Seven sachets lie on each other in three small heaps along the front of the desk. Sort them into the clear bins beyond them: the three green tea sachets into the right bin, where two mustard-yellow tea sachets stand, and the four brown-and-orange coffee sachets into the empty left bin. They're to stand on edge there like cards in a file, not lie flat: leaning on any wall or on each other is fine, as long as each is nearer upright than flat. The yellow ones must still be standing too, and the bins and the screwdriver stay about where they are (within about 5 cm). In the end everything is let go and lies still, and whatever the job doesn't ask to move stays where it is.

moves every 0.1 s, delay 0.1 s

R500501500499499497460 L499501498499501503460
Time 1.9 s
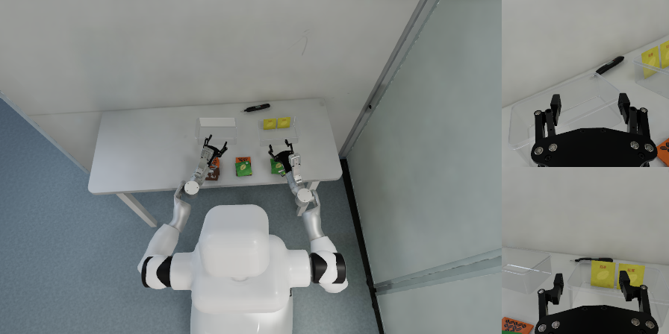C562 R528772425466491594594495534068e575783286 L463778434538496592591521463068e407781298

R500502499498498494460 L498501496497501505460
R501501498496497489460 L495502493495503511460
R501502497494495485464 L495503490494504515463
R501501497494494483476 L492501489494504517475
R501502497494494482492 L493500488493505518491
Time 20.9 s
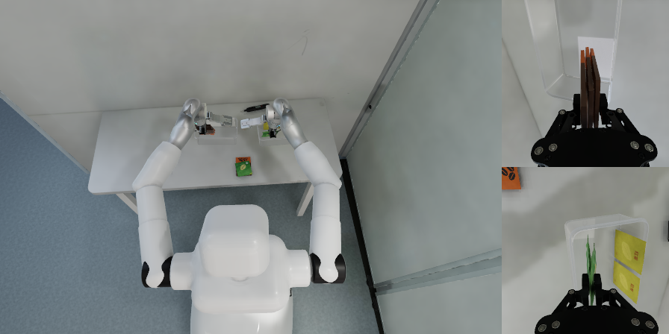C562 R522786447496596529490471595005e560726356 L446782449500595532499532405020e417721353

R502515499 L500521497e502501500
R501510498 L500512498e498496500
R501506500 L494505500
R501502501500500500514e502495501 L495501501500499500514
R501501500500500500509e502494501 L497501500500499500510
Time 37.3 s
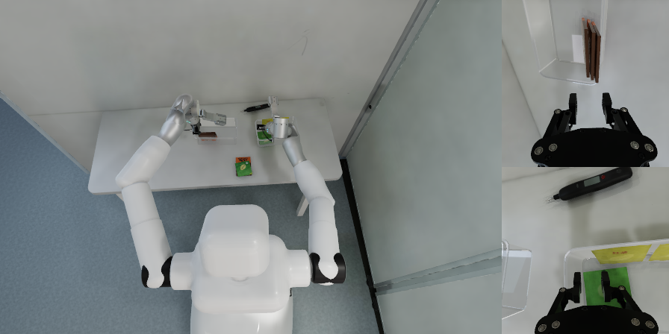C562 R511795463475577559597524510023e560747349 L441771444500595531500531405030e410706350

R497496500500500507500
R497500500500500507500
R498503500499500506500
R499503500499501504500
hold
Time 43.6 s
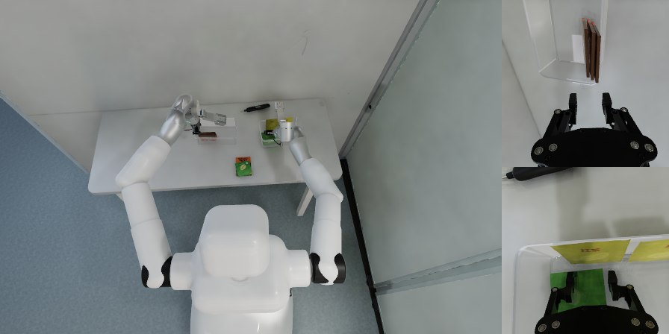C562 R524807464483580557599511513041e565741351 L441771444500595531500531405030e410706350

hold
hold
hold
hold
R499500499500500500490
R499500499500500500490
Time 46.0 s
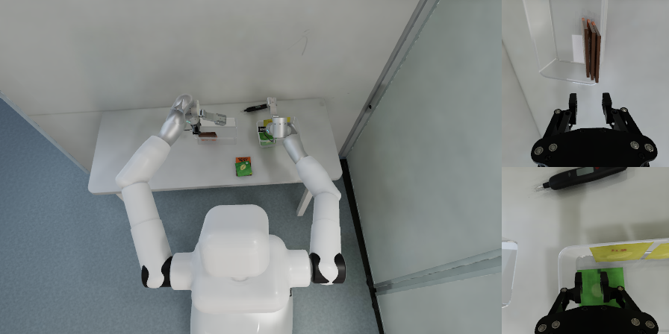C562 R514797462480580557598515513021e564740351 L441771444500595531500531405030e410706350

R492492498499500511500
R497497498499500511500
R499500499498500510500
R499502499498500507500
R501503499499501505500
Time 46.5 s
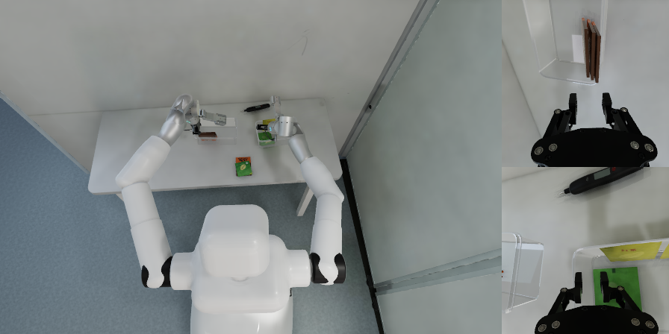C562 R510794461466577555594532513021e566741351 L441771444500595531500531405030e410706350

R501502499500501503500
R501502500
hold
hold
hold
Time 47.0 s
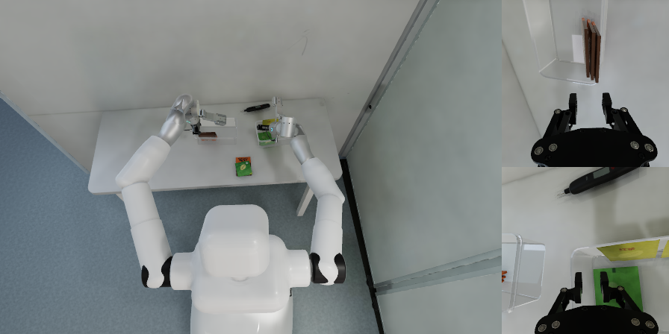C562 R511794461464576555593536512021e567742350 L441771444500595531500531405030e410706350

hold
R503500500500499498500 L506500500503502500470
R507500501500499497500 L512500501505504499470
R515500503501499493513 L522500502510507498482
R522502505502500490513 L530500504514509498500
R523506506502500488509 L535501501515510498500e486504494
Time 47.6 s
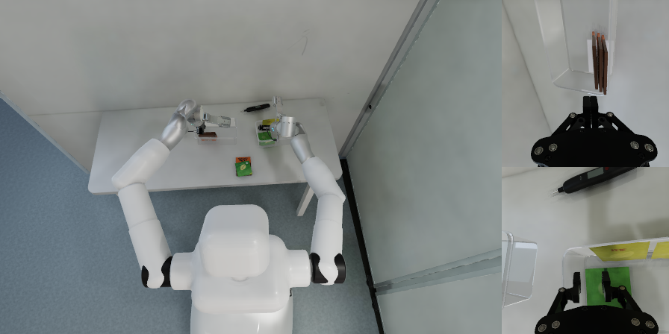C562 R514795462469577555595529514029e567741350 L448770446504591542493542410000e406707349

R522509506501500488500 L535501501515510498500e488506495
R512506503501500493500 L520502499508507499500
R504507501501500496500 L521503500508506498500
R502512501501500495500 L529502505513508497500
R501512500500500496500 L524505500508507498500
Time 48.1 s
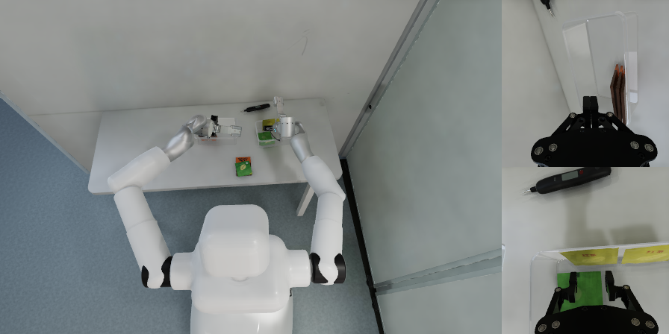C562 R521799464480580557598514514034e567739351 L464770448515578561483563424000e402710347

R500510499 L522509502506506498500
R501509500 L528509508509507497500
R499510499 L534514505508508497500
R499507499 L534515506508508497500
R500505499 L533515508508508496500
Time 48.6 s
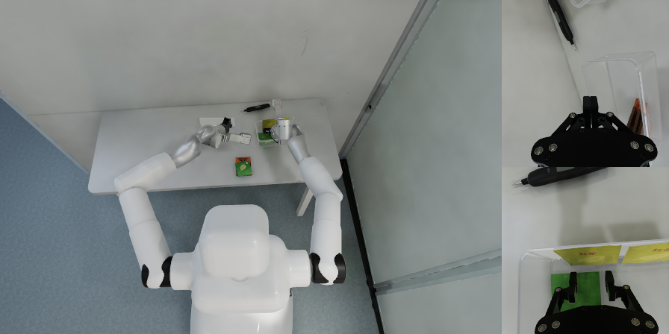C562 R521803464482580557598512514034e565740351 L478773451527566570477575438000e405717349

R501504499 L533516507507508496500
R500503499 L521512504504505498500
R500502500 L522513505505505498500
L527514509508506497500
L531520506507507496500
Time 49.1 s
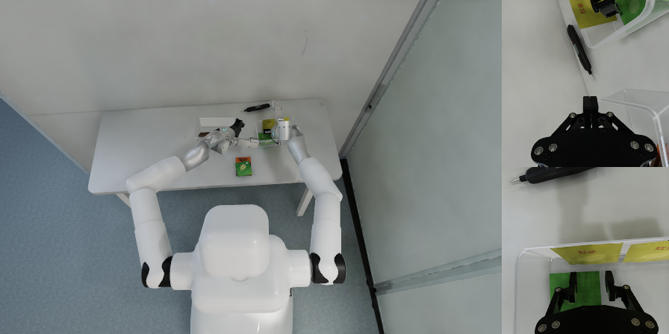C562 R521804463482580557598512514034e564741351 L492778455539555574475584452000e411725351

L524527505505506497500
L515532504504504498500
L508526502503502499500
L504523501502501499500
L502520501
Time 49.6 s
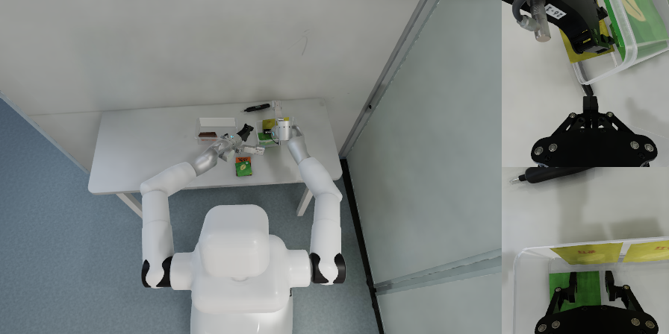C562 R521805463482580557598512514034e564741351 L502789458547545576475589462000e419734351

L501520500500501499500
L501515500
L500513500501500500500
L501510500
L501509499
